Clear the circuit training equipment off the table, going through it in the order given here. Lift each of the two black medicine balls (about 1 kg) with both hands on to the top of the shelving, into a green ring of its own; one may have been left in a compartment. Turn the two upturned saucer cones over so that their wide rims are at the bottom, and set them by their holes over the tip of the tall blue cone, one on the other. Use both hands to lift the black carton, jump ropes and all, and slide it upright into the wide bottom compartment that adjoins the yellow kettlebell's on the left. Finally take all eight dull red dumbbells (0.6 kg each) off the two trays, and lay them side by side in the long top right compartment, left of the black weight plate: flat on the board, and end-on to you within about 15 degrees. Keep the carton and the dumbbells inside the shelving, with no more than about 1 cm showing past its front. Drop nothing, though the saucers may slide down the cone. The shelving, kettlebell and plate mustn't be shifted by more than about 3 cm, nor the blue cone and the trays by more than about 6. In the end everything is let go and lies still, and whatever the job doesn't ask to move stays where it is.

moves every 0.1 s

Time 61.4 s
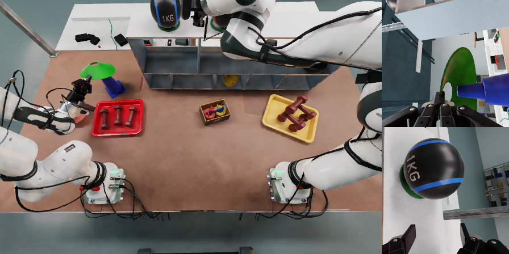C570 R498597417469554578511420560068e610570293 L349672394549480585499597524004e335576296

L503524500
L503527500
L502529501
L500528503
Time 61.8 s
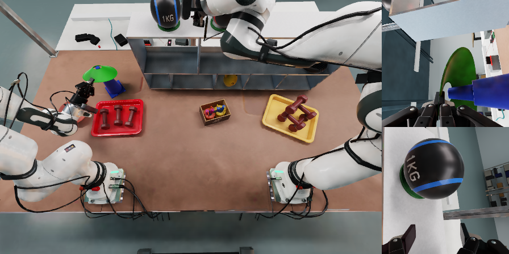C570 R498597417469554578511420559068e610570293 L350677393548481586499597523004e332579299

L499527504
L499523504
L499519503
L500514502501503500531
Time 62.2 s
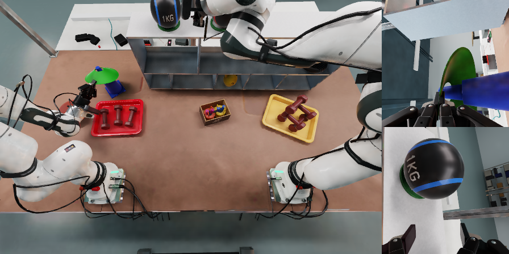C570 R498597417469554578511420559068e610570293 L349682394547481586499597523004e329582301

L500510501501503500531
L500507500501503500531
L501507500501503500520
L501507499501503500508
